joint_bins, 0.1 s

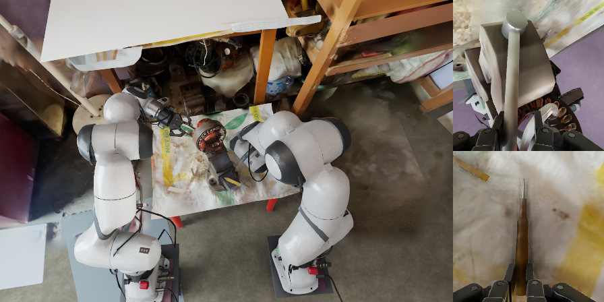R joints 27 14 -3 -151 75 178 -80, 427 -202 24, 23 12 -96, 47 -88 0, 15. L joints -10 44 16 -90 -63 75 -11, 535 91 167, -47 -83 -31, 72 -56 41, 32. Camera -181 -21 1212, 50 -3 -87, -8 -100 -1

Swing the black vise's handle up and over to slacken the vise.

128 128 128 128 128 128 128 92 126 132 127 135 126 129 103 93
